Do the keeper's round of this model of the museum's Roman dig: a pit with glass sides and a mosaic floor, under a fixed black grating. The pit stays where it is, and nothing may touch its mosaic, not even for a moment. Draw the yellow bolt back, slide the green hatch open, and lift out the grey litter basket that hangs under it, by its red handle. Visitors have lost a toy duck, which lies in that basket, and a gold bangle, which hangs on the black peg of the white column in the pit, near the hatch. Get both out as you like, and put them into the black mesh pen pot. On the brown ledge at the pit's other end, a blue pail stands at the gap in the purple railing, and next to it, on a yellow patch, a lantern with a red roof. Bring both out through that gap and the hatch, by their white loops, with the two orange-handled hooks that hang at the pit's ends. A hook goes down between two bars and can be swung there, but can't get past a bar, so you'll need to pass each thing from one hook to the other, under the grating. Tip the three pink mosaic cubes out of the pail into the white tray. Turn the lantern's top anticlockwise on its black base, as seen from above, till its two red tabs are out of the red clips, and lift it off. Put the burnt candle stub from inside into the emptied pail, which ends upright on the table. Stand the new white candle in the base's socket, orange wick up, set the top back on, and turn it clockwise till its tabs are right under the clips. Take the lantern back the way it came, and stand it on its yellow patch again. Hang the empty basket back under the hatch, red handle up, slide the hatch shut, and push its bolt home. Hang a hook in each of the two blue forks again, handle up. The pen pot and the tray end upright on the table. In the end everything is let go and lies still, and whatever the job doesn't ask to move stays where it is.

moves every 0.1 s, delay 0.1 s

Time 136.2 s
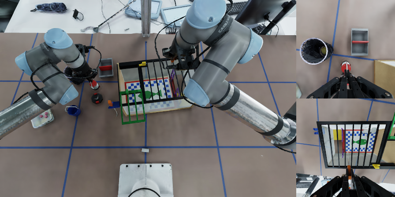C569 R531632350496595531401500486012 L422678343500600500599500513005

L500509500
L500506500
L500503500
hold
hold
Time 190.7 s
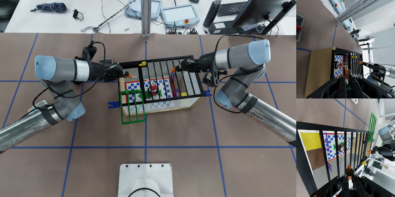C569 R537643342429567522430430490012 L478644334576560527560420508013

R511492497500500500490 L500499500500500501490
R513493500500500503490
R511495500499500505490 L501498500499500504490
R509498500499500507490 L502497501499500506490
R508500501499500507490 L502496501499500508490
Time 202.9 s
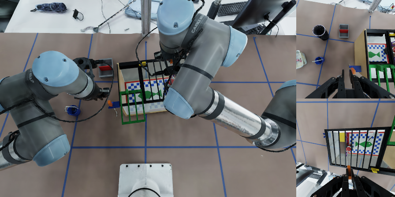C569 R526627343520592534404526488012 L446645305497599515599501514021

R474524493506499457490 L410497509500504500500
R480526494506499460490 L423499513500507500500
R487526495505499464490 L447502519499512501500
R493526497504499468490 L467505525499516501500
R498523498504499474490 L481507529498518502500
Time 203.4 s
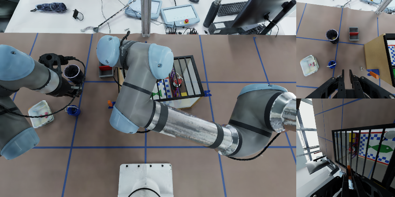C569 R520634342557572539425565490012 L421644309498599515600501509021

R501520498503499479490 L488509532498520502500
R502515496502499485490 L491509533498521502500
R502511493501499489490 L493509534498522501500
R502507486501500493490 L493510534498522501500
R502504480500500496490 L494510534498522501500
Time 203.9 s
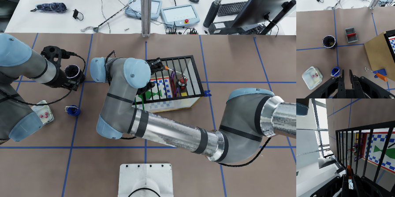C569 R521640341571557541440580492012 L417646318499599514599503488021

R502502472 L494510534498522501500
R503501465 L494510534498521502500
R505502461 L494510534498521502500
R506502459 L494510534498521502500
R506502458 L494509534498522502500
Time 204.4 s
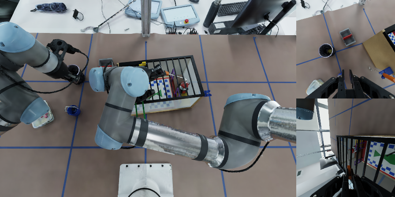C569 R522640332572555541443581492012 L415649329501599512593504464021

R506501458 L494509534498522501500
R505501463 L493509534498522501500
R504501469 L493509534498522501500
R504501479500499502490 L493510534498522501500
R504501488500499505490 L494510534498522502500
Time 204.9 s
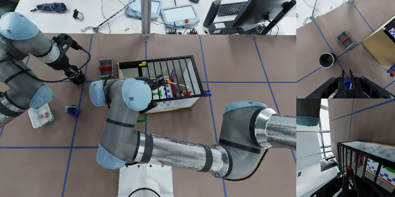C569 R523640322572555541443581492012 L414651338502600509584504445021

R506501494499499508490 L494510534498522502500
R508502497499500511490 L494510534498522502500
R512502499498500515490 L494509534498522502500
R515501501497500518490 L494509534498521501500
R515502503498500517490 L494510534498521501500
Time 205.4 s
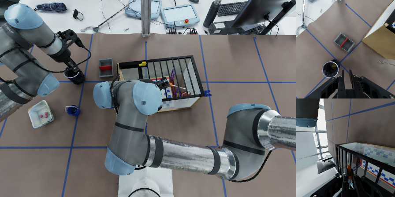C569 R525641320567562541436576491012 L412654348502600507569504427021

R513503504498500514490 L495510534498521501500
R511506509499500509490 L499513533498521502500
R509508513499500504490 L503515532498521502500
R505507519 L510519531498521502500
R501505524 L515522531498521502500
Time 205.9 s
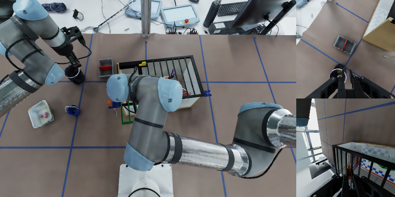C569 R529642323559570540426567490012 L412658359501600504549503413021

R499503525 L522526530498521501500
R498502524 L528530529498520501500
R494497518 L534534527497520501500
R493494512500500502490 L539537526497520501500
R487487507500500503490 L540538526497519502500
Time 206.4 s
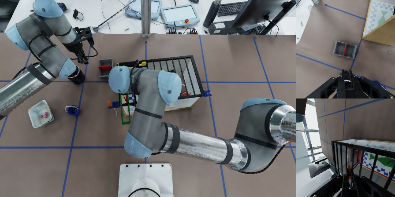C569 R529643329559570540427567490012 L418665368501600502532502405021

R482481504500500505490 L541538525498519502500
R479475504499500508490 L532529518498514501500
R479470504498500511490 L522520512499510501500
R483469505498499514490 L513512506499506500500
R487469506498499516490 L507507502
